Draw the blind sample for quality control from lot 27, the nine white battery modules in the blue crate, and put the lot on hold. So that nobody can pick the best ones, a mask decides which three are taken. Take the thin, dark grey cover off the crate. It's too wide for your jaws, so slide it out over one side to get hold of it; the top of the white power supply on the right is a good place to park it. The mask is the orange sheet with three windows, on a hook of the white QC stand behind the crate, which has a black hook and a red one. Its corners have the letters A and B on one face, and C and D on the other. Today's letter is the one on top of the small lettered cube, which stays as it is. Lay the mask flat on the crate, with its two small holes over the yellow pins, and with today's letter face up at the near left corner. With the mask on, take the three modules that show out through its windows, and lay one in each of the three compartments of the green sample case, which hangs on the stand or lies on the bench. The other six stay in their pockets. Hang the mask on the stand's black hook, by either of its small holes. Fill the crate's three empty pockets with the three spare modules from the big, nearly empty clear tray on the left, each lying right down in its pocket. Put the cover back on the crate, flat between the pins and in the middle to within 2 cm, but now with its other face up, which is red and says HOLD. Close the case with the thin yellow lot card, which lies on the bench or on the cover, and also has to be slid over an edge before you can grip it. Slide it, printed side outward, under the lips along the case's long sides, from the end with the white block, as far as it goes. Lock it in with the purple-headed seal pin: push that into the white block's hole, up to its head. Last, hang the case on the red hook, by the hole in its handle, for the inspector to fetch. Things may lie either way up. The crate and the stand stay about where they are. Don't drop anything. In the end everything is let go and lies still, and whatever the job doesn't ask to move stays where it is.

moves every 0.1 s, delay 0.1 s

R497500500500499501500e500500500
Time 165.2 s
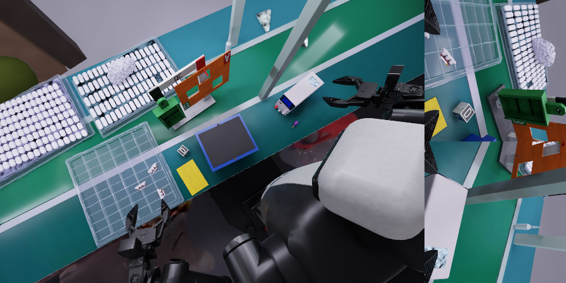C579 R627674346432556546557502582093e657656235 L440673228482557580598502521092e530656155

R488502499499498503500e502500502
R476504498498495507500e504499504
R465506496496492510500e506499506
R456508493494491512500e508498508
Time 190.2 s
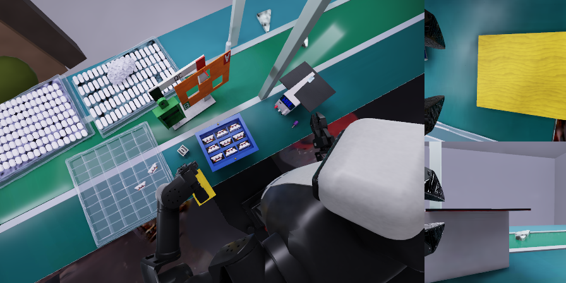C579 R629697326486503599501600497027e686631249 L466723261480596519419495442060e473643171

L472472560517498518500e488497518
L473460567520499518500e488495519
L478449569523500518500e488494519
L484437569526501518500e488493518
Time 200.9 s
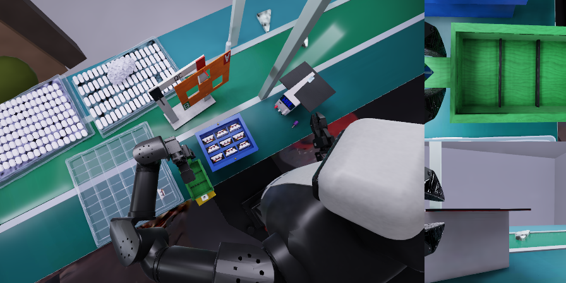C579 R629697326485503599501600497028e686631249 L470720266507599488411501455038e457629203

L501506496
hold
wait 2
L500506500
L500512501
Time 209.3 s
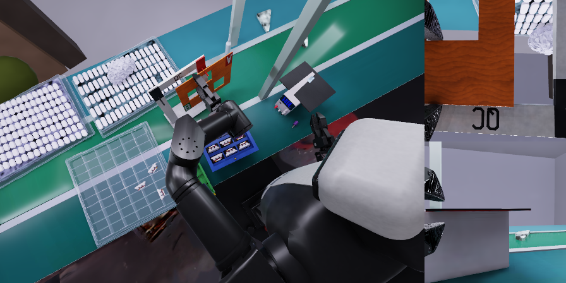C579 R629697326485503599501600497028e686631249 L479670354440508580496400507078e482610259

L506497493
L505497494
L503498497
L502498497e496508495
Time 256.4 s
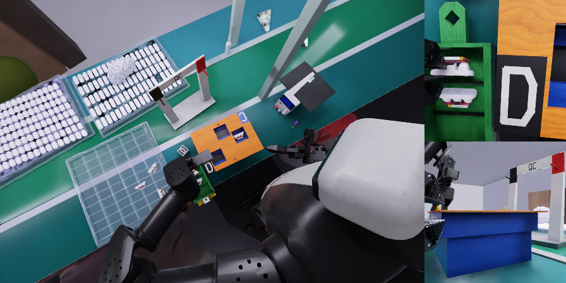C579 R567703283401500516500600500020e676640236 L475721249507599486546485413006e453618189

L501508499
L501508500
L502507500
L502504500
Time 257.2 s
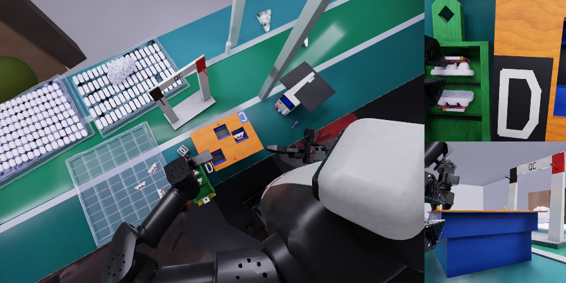C579 R567703283401500516500600500020e676640236 L475725248507599485546484413013e453620190

hold
hold
L501494500
L501488500
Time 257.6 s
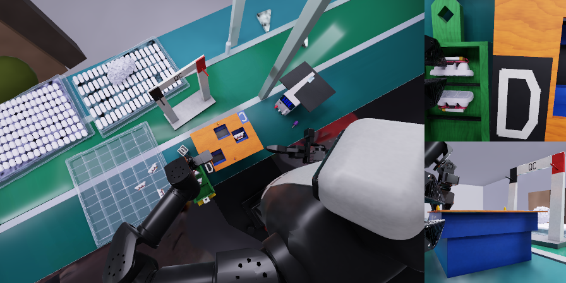C579 R567703283401500516500600500020e676640236 L475724248507599486546484413013e453620190

L499487501
L499487501
L499486501
L499487501
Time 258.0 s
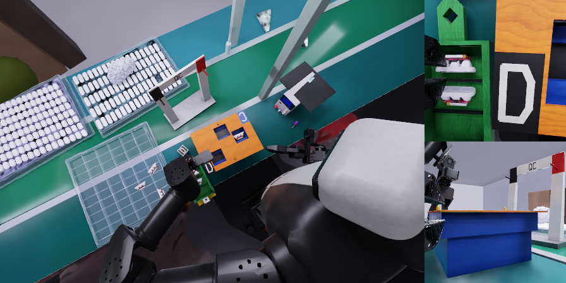C579 R567703283401500516500600500020e676640236 L475720248508599485546484413013e453618189

L498493501
L499498500
hold
hold
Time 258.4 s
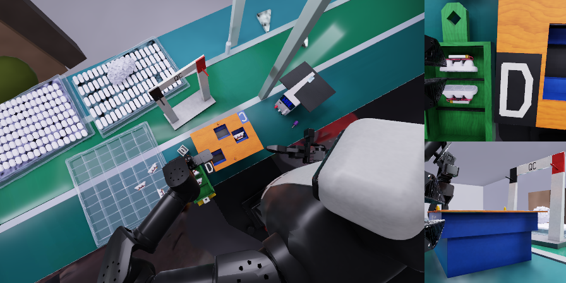C579 R567703283401500516500600500020e676640236 L475717248507599486546484413013e452617188

L500497504501498500500e500499501
L503490515504495498500e499498502
L507479529508493497500e498495503
L509469539512491496500e497493504
L512463543513490496500e497491505
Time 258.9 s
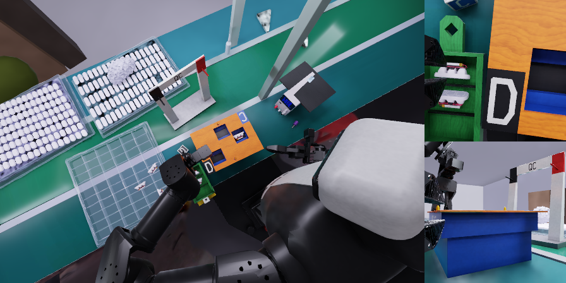C579 R567703283401500516500600500020e676640236 L478712255512599493553488416013e452615189

L511459539512489496500e497490505
L511458535511491496500e497490504
L509461528510493498500e498491503
L507469519507495499500e498493502
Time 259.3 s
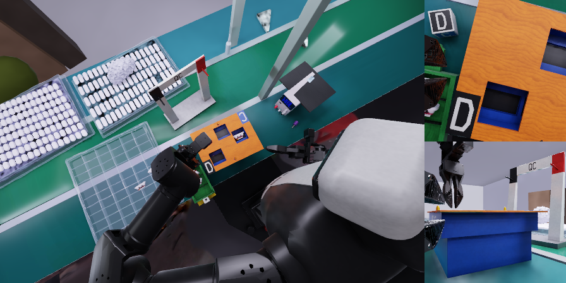C579 R567703283401500516500600500020e676640236 L483697269518598510564496423013e451612191

L505480511504497499500e499496501
L501491506e500498500
L500498503
hold
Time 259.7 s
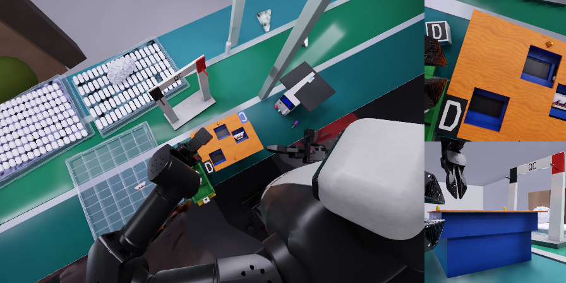C579 R567703283401500516500600500020e676640236 L484691272518597516567499426013e450610191

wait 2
L503501503e500501503
L511503509501501499500e500503510
L522506517501502497500e500505521
L531509524501503496500e501507532
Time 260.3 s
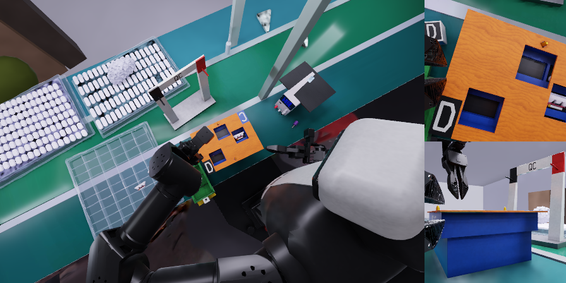C579 R567703283401500516500600500020e676640236 L487691275520597516567499425013e451611195

L540510529501504497500e503507543
L546510530501505498500e507506551
L550509530500506499500e511502557
L551509527499506501500e516497562
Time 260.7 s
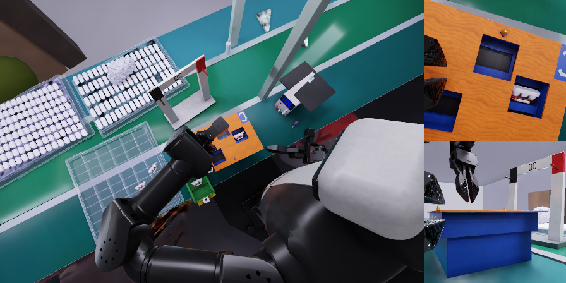C579 R567703283401500516500600500020e676640236 L504695286525595517563498422013e453613212

L549508523499507504500e521492564
L544507519499507507500e526488563
L538505514499507510500e531484560
L531504511499507512500e534481556
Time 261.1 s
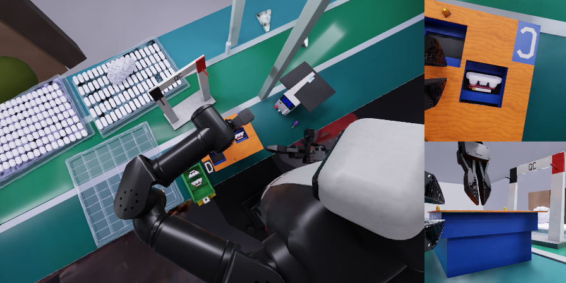C579 R567703283401500516500600500020e676640236 L523698295520597514556500417013e461610236

L523502509499507513500e536479549
L514501508500506514500e536479541
L509499507501506513500e533480533
L505499506501505512500e529483525
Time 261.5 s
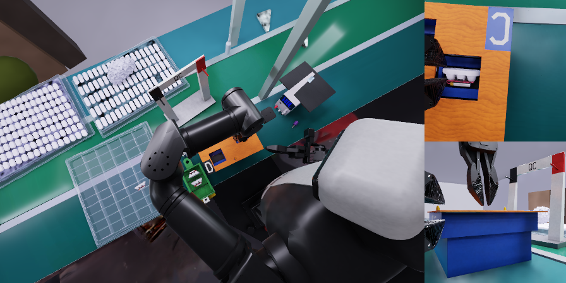C579 R567703283401500516500600500020e676640236 L532699298504599512548509413013e474603254

L501498505501503509500e523487518
L500499503501502506500e514492510
Le506497504
hold
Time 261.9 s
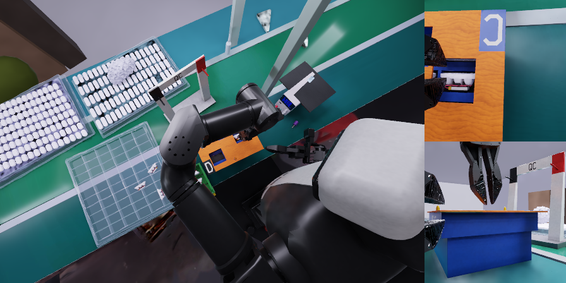C579 R567703283401500516500600500020e676640236 L533698299494599514543515411013e482598261

hold
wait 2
L500506498500500500505
L500511496500500500505
L500513495e502498501
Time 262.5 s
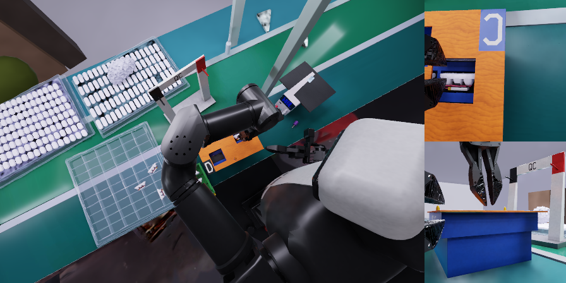C579 R567703283401500516500600500020e676640236 L533700299493599514543516411015e483598261

L500513497e503496502
L499514498
L500510499
L501508498
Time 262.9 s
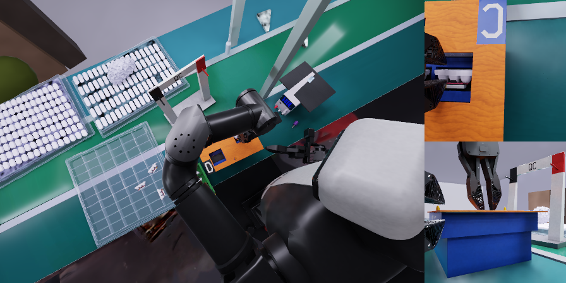C579 R567703283401500516500600500020e676640236 L532705299493599514543516411017e483599262

L501508500
L501507499
L501504499
L501502499
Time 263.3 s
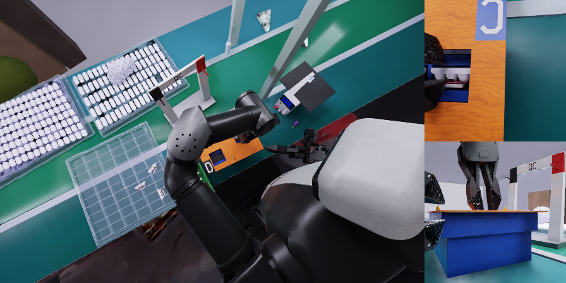C579 R567703283401500516500600500020e676640236 L532707298493599514543516411018e484600262

L501502499
L501502499499500500482
L501501499499500500482
L501501500500500500488
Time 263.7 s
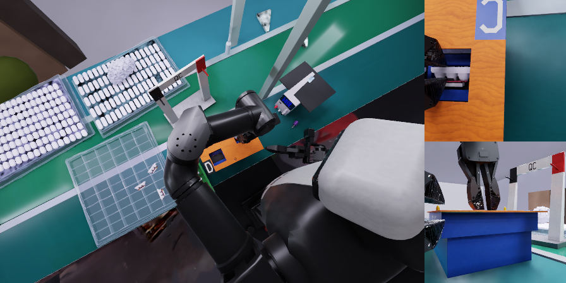C579 R567703283401500516500600500020e676640236 L532707299493599514543516411010e484600262

L502502498500500499494
L502502497499500499494
L502502497499500499494
L501496498
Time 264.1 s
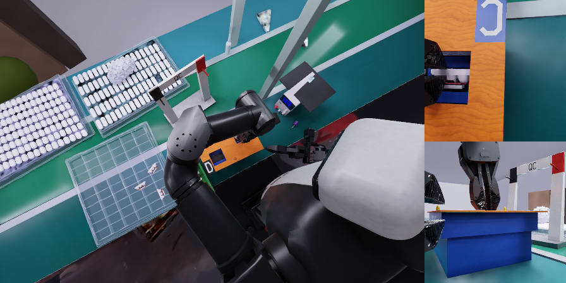C579 R567703283401500516500600500020e676640236 L532707299493599514543516411007e484600262

L501490498
L500485500
L500484502
L500489502e501486501
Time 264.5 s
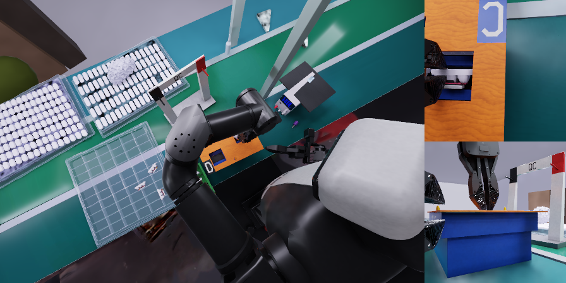C579 R567703283401500516500600500020e676640236 L533703298493599513543514411007e483598262

L500489502e501485501
L499487501
L500485501
L500484501
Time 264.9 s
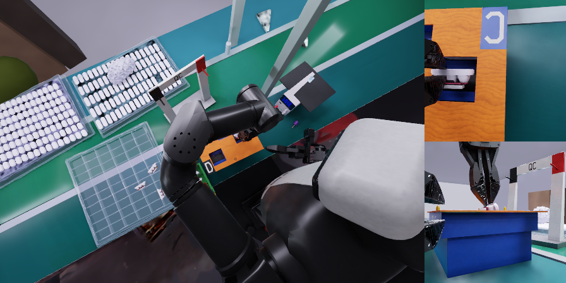C579 R567703283401500516500600500020e676640236 L532699299493599513543515411007e483593262

L500489501
L500495501
Le501494500
Le501495500
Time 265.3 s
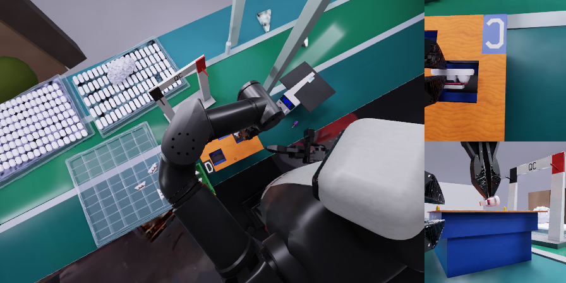C579 R567703283401500516500600500020e676640236 L532695299493599514543515411007e483590262

hold
hold
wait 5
L491499497500500501494e496497497
L467498490499501504494e483491488
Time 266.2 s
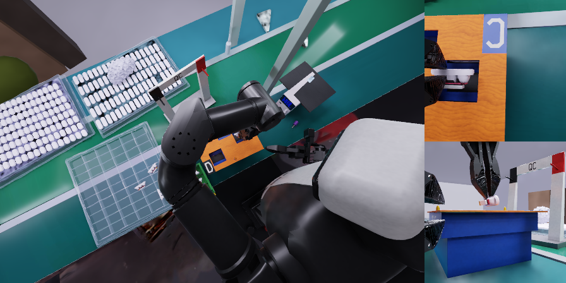C579 R567703283401500516500600500020e676640236 L532695299493599513543515411007e482588261

L437495478498501507494e468483474
L417492463496501508494e456477459
L413489449495501508494e452475447
L420486439494501506494e455477438
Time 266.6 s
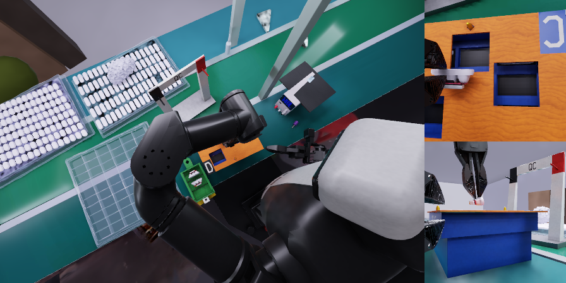C579 R567703283401500516500600500020e676640236 L507693288485598510539515409006e471582250

L438486435494500503494e461481435
L457488438495499501494e470487438
L475491450496500500494e479494450
L487495469e488498468
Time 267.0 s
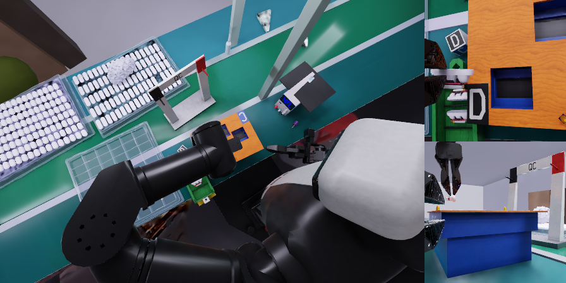C579 R567703283401500516500600500020e676640236 L485688264481598502538509408006e457576227

L496498487e495499486
L498499497
hold
hold
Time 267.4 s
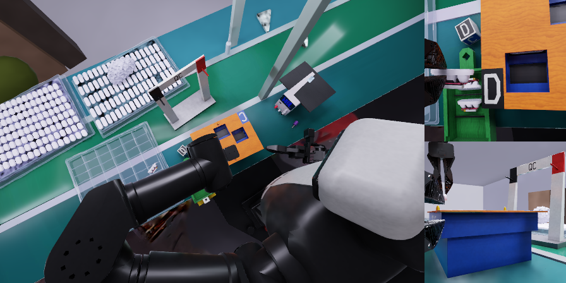C579 R567703283401500516500600500020e676640236 L483687259481598501537508408006e454575220

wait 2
L498503498e499502497
L493511493501499500494e495507490
L487522485502498499494e491515479
L485531475502497498494e488521468
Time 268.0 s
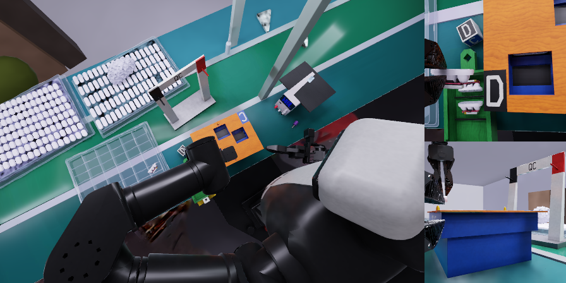C579 R567703283401500516500600500020e676640236 L481690258481598503538510408006e453577217

L488538464502496497494e488526461
L495541457502496496494e490529456
L504540452502497495495e494530453
L514536452502497494495e498528452
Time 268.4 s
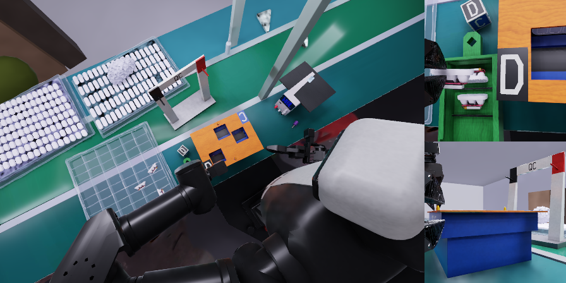C579 R567703283401500516500600500020e676640236 L476704247484598509541515410006e449586202

L521531455502496494495e502526455
L524524461502497494495e504521461
L523517471502498494495e505515469
L516510481501498496495e504509480
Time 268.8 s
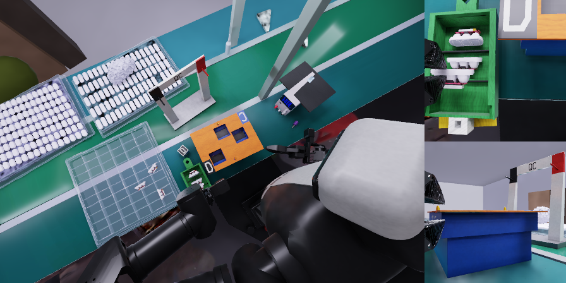C579 R567703283401500516500600500020e676640236 L483714232491599513545515412006e449595186

L506504492e502504492
L501501498
hold
hold
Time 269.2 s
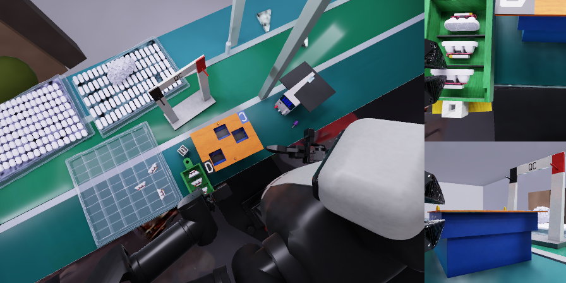C579 R567703283401500516500600500020e676640236 L486716229493599513547515413006e450597181

hold
L499506500
L499511499
L498512498
L499511499
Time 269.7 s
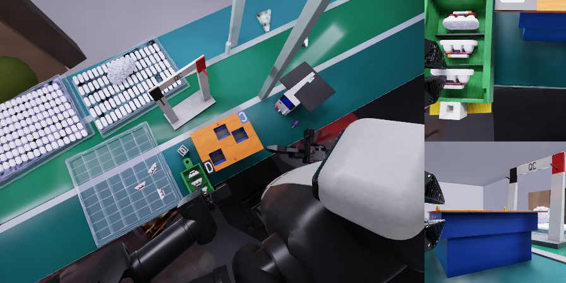C579 R567703283401500516500600500020e676640236 L486719229493599513547515413006e450598182

L499511500
L500509500
L500508500
L500508500
